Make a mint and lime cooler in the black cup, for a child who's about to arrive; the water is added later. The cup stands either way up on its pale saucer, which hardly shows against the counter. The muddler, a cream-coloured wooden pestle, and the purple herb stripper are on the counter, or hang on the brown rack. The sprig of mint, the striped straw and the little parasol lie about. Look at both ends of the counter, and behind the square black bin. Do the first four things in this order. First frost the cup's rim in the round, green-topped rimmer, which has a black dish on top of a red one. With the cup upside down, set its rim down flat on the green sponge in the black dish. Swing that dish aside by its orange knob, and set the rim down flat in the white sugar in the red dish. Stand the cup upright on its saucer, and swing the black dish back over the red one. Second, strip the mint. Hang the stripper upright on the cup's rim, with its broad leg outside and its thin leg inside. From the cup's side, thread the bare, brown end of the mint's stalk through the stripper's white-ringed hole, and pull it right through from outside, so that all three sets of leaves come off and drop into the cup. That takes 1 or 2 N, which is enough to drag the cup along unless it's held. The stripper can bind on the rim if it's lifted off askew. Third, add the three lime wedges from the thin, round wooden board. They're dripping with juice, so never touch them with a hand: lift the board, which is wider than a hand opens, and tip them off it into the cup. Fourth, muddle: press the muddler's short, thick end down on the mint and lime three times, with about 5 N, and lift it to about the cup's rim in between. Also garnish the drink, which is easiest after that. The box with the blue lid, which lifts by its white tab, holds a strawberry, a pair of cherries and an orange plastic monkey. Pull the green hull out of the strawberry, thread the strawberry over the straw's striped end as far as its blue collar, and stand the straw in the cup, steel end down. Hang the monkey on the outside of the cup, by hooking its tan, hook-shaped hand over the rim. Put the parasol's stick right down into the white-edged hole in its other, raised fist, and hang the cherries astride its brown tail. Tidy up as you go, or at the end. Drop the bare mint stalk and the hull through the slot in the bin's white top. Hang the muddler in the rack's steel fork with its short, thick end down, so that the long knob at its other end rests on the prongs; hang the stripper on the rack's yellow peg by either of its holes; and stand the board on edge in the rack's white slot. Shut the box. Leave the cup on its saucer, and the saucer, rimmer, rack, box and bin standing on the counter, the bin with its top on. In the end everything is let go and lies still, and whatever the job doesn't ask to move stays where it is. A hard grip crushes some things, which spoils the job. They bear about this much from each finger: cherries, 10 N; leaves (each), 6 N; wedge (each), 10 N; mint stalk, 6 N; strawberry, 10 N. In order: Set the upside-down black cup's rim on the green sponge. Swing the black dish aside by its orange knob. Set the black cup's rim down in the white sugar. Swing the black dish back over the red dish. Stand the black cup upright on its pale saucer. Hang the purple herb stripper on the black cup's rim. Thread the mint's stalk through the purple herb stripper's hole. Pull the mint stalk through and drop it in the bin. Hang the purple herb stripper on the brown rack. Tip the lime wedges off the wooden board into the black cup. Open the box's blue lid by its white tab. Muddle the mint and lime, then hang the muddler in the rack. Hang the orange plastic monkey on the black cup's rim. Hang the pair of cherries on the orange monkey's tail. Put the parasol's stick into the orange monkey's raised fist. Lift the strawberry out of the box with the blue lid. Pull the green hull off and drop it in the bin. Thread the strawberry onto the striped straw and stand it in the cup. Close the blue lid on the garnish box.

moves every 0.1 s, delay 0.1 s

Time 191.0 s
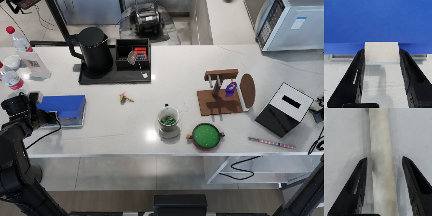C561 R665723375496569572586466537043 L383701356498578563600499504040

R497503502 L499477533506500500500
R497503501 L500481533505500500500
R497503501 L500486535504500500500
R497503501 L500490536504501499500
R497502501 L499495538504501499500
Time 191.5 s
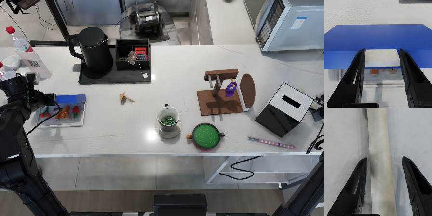C561 R665723376496569573586466538043 L382690372497572569600500505040

R498502501 L499499537504501499500
R498502501 L500503524
R498502500 L501506520501501500500
R499502500 L501507521501500500500
R499502499 L500509522501500499500
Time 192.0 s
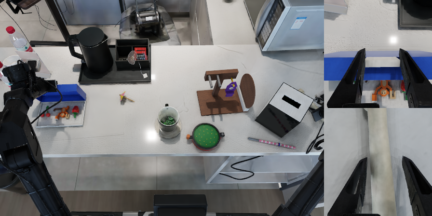C561 R665723377496569573586466538043 L381688386497567574600500504040

R499502499 L501509514
R499502499 L501509510500500499500
R499502499 L501509509
L501510509
L501510508500500499500
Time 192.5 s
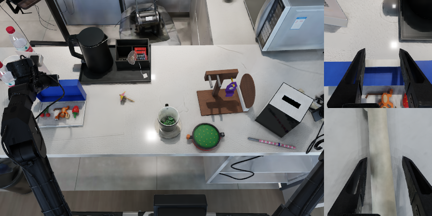C561 R665723377496568573586466538043 L381688393497565576600500504040

R499502500 L501510507
L501510506
L501510507
L501509505
L501508502
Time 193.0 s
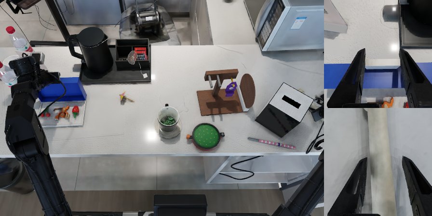C561 R665723377496568573586466538043 L381689396496563577600500504040

L501507499
L501507498
L501506498
L501506499
L501505499
L501505499
L501505499
L501505499
L501505499
L501504499
L501504499
L501504499
L501504499
L501503499
L501503499
L500503499
L500503499
L500503499
L500503499
L500502499
L500502499
L500502499
L500502499
L500502499
L500502499
L500502499
R500500500500500500460 L500502499500500500522
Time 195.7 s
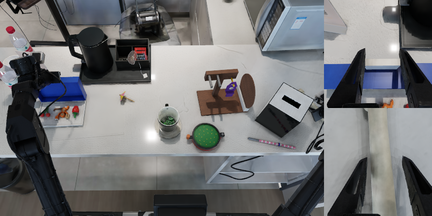C561 R665723377496569573586466538043 L381690397497563578600500505040

R500500500500500500460 L500502499500500500522
R503498499500501500473 L498490505504500501512
R503497498500501500476 L496489502503499501500
R503498498500501500476 L496484497504500501500
R503498499500501500476 L496478491504500501500
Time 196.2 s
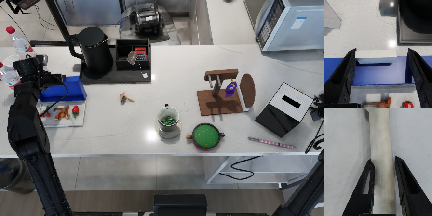C561 R664724377495569572586466538025 L382694397499566575600499503061

R502498499 L497477487503500501500
R502498499 L498476488503500501500
R501498499 L500476490504501501500
R501498499 L501476489504501502500
R501498500 L501481488502500502500
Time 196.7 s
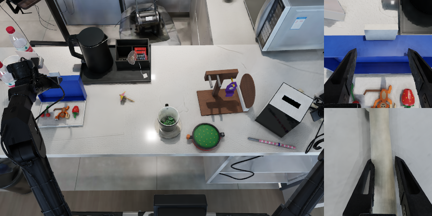C561 R664724377495569572586467538025 L381691390498567574600498505061

R501498500 L500483488501500502500
R501498500 L500488490500500502500
L500492490499500502500
L501495491498501501500
L500496491498501501500
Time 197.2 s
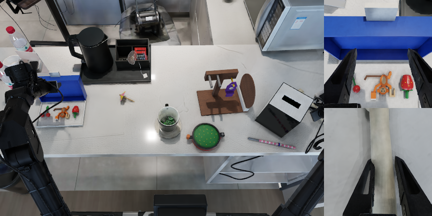C561 R664724377495569572586467538025 L382691383497572570600499505061

L500501484496501501500
L502506475492500501500
L502500483495500501500
L502498484496501501500
L502500481495501502500
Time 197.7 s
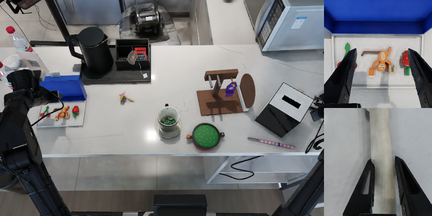C561 R664724377495569572586467538025 L383698373498582558600498506061

L502501479494501501500
L502499484496501501500
L501496489498501501500
L501495491499501501500
L500494494
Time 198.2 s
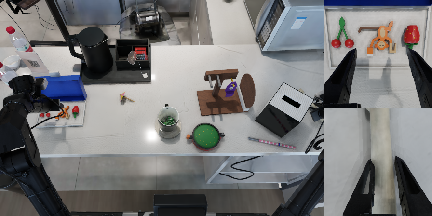C561 R664724377495569572586467538024 L384703364498588547600499505061

L500493496501501501500
L500492497501501501500
L500492498501501501500
L500492498501501502500
L500493498
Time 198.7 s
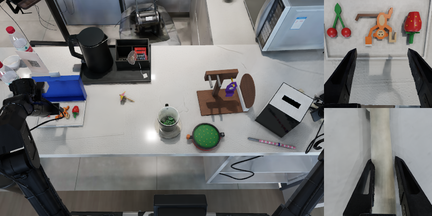C561 R664724377495569572587467538024 L384704359499591542600499505061

L500492501
L500491503503501501500
L499490505503501501500
L499490506504501501500
L499490506504501501500
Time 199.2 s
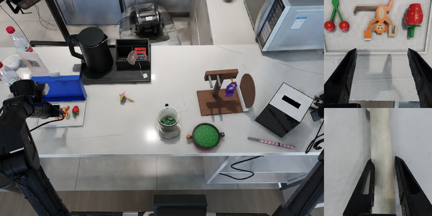C561 R664724377495569572587467538024 L385705358499592540600499505061

L499491506504501501500
L499493504503501501500
L499494503
L500496502
L500498501
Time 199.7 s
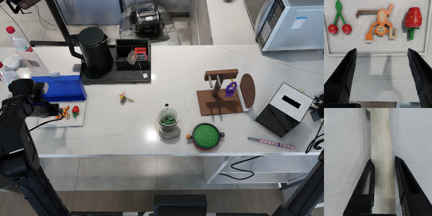C561 R664724377495569572587467538024 L384703358498591542600500504061

hold
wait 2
R500493500
R500487500500501499490
R501474501
R500461502501502498490
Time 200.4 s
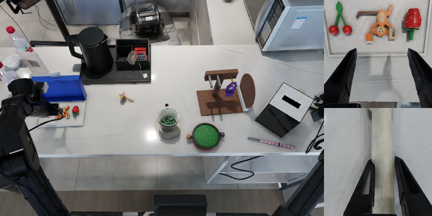C561 R664724376495571570587469538024 L384703359498591542600500504062

R498444504503499491490
R494436503504495484490
R485436505504492482490
R478441506502490482490
R473453506501490485490
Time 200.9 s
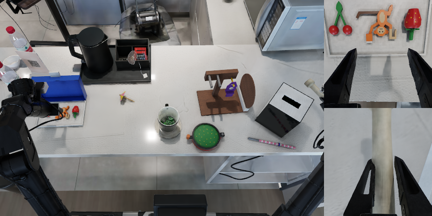C561 R662700376505569572577451541024 L384703359498591542600500504062

R473460507501491487490
R474465506501492488490
R474468506501492489490
R473470505502491489490
R472472505501491489490
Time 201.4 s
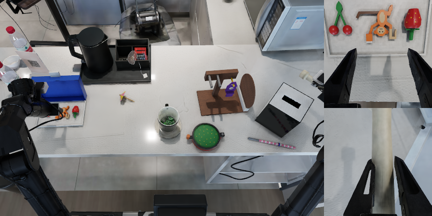C561 R652685378509568573560438551024 L384703359498591542600500504062

R470472505501492490490
R469473506501491490490
R462470506501489488490
R456468506502487486490
R455470505502487487490
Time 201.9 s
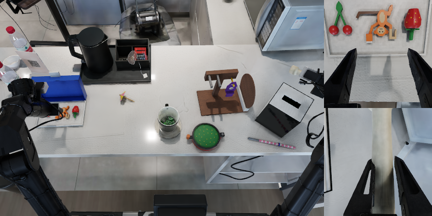C561 R637674380511567574535428560024 L384703359498591542600500504062

R458474504502489489490
R465481502501491491490
R464484501500490491490
R462483501500489491490
R463483501501490491490
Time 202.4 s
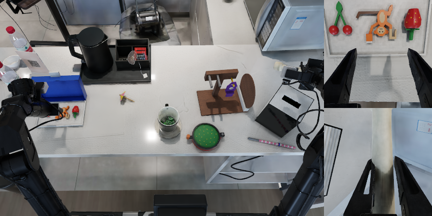C561 R619665381509565576510424564024 L384703359498591542600500504062

R462483501502490491490
R461483499502489491490
R462484499501489492490
R462486499501490491490
R461487498502489491490
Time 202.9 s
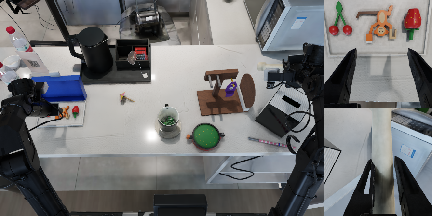C561 R603660381506564577487424564024 L384703359498591542600500504062

R461488497502489492490
R462487496502490492490
R461489496501489491490
R462490495501489492490
R462491494502489492490
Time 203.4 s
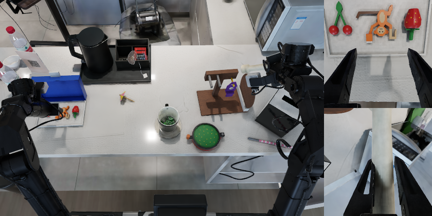C561 R587657380503563577466428560024 L384703359498591542600500504062

R461491493502489491490
R462492493502490492490
R462494493501489492490
R461494492501488492490
R463494492501489493490
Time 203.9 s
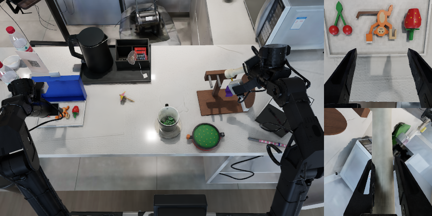C561 R568656377498563578444435551024 L384703359498591542600500504062

R463496491502490492490
R462497490502489491490
R462498490501489493490
R464499490501490493490
R463502490501489491490
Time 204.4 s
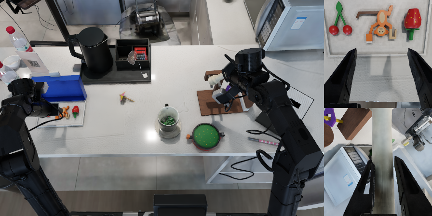C561 R553656373494563577428443540024 L384703359498591542600500504062

R463503490501489492490
R463505489501490492490
R464506488501489491490
R464505488501489492490
R465506487501490492490
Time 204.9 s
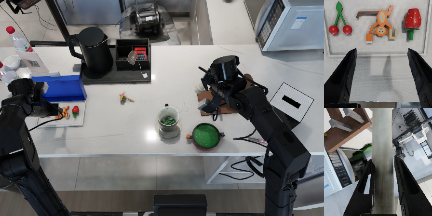C561 R537658368490564576414456526024 L384703359498591542600500504062

R464508487502490491490
R466508487502490492490
R466510486501490492490
R467511486501490490490
R467511486501490491490
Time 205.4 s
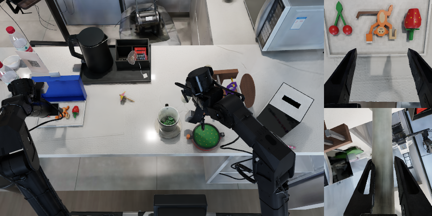C561 R520663362488565575404472509024 L384703359498591542600500504062

R468513486501491491490
R472513487502492492490
R474512489501493493490
R480510490501494494490
R484507493501495496490
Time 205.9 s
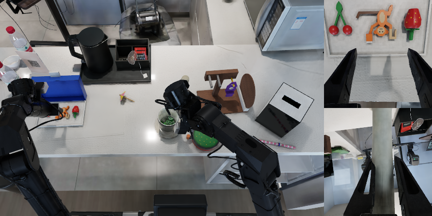C561 R508671356488566574401487496024 L384703359498591542600500504062

R487506494501496497490
R489504495501497497490
R491503495501498498490
R492503496501498498490
R492502496501498498490
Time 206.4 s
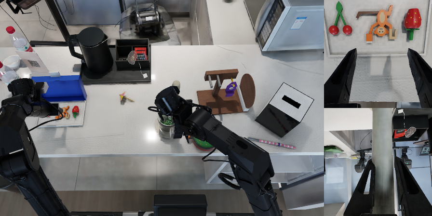C561 R503674354489566574401493491024 L384703359498591542600500504062

R492502496501498498490
R492503496501497498490
R494500497
R496498498
R497497499
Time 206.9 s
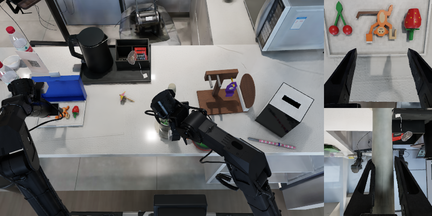C561 R501677353489566574401497488024 L384703359498591542600500504062

R498497499
R498497499
R498497499
R498497499
R499497499
R500498500
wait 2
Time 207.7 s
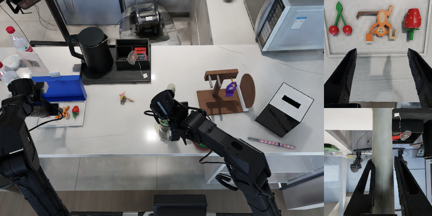C561 R500676353488566574401497487024 L384703359498591542600500504062

hold
hold
R499510500502501499490
R499520501503501498490
R498533499
R499537499
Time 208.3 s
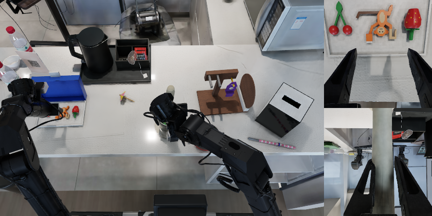C561 R500680354489563577401497488024 L384703359498591542600500504062

R500534499
R501522499
R501519499
R500517500
R500518499498499499490
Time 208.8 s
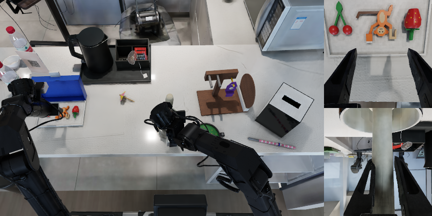C561 R500692353489563577401498488024 L384703359498591542600500504062

R500515499
R500512499
R500512498498500498490
R501511498497500498490
R500511498497500498490
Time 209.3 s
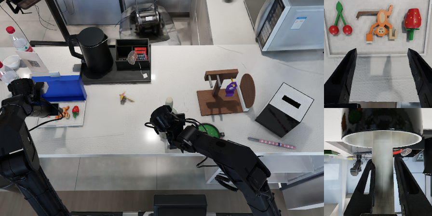C561 R500697353490565575401499487024 L384703359498591542600500504062

R500510498
R500510497498500499490
R500510497497499499490
R500509497497499499490
R500509498
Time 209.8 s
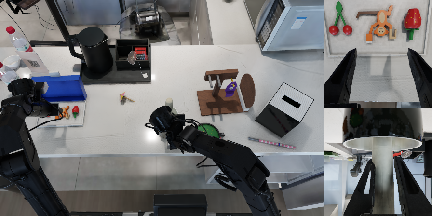C561 R500698353490565575401500488024 L384703359498591542600500504062

R500509498
R500509498
R500508498
R500508498
R501508498
R501507498
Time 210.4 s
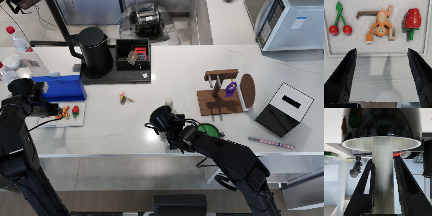C561 R500698353490566575401499487024 L384703359498591542600500504062

R501507498
R501507499
R501506499
R500506498
R500506498
R500506498
R500506498
R501506499
R500506498
R500506498
R500506499
R500509499
R500512499
R500513499
R501513498
R502513498
R502513497498500497490
R502513497498500497490
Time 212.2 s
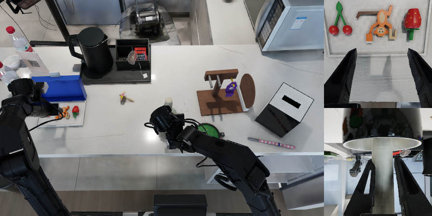C561 R499698353489565575401498487024 L384703359498591542600500504062

R502513497498500497490
R502513497498500497490
R502513497498500497490
R502513497498500497490
R502513497498500497490
R502513497497500497490
R503513498497500497490
R502513497497500498490
R502513497498500498490
R504499501500501499490
R505485504502501500490
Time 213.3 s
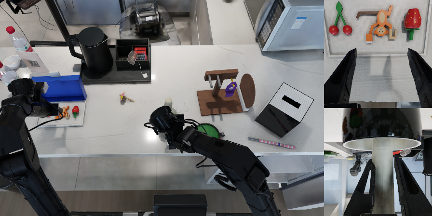C561 R499698353489564576401498487024 L384703359498591542600500504062

R505467503
R505450503
R503435506505501503490
R501427508507501505490
R501443507507502505490
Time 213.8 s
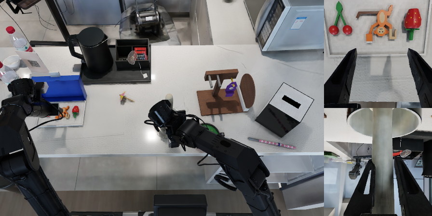C561 R501689352492569572401502486024 L384703359498591542600500504062

R501461506507502505490
R502490504505501504490
R502507504505501503490
R503517504505502502490
R503516504505502502490
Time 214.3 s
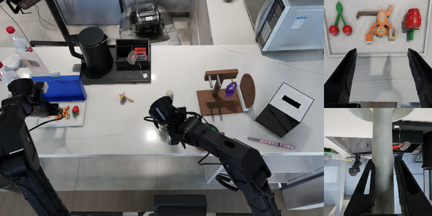C561 R500688352490567573401500486024 L384703359498591542600500504062

R502511505505502503490
R502502505505501503490
R501497505504501502490
R500495505504501503490
R500497504504501502490
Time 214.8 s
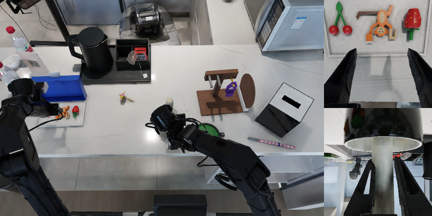C561 R500698352490567574401500487024 L384703359498591542600500504062

R501497503503501501490
R502500501
R502503500500501499490
R502505499
R502508498498500498490
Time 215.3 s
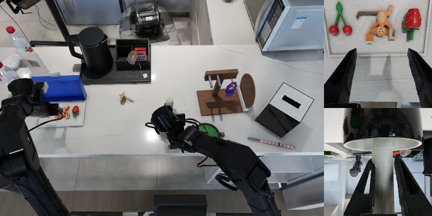C561 R500698353489565575401498487023 L384703359498591542600500504062

R503510497498500497490
R502512497498500497490
R503512497498500497490
R503511497498500497490
R503511497497500497490
R503511497497500497490
R503512497498500497490
R503511497498500497490
R503511497497500497490
R503511497497500497490
R503511497498500497490
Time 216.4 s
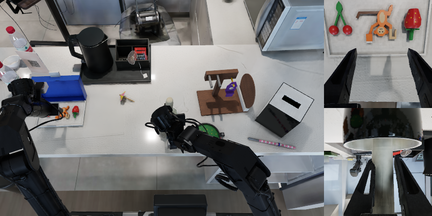C561 R500698353489565575401498487023 L384703359498591542600500504062

R503511497498500497490
R503511497498500497490
R503511497498500497490
R503511497498500497490
R504497501500501499490
R505484504503501501490
R504466504503501501490
R503449504503501501490
R500436506505502502490
